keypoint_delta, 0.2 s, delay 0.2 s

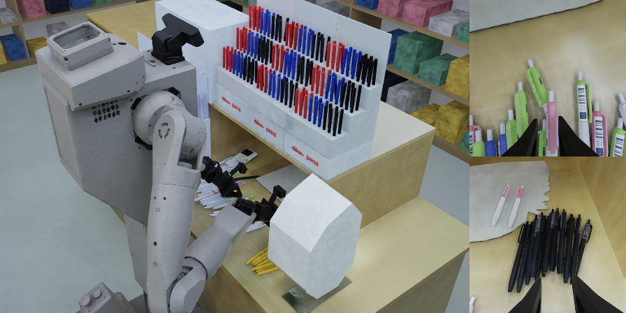R 177 1201 1385, 72 50 47, 54 0 -84, 27. L 15 1262 1583, 61 77 20, 32 0 -95, 18. Camera 1306, 0 56 83, 100 0 0

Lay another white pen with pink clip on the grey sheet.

R500500500497500504502500496 L501513498501498506504498497
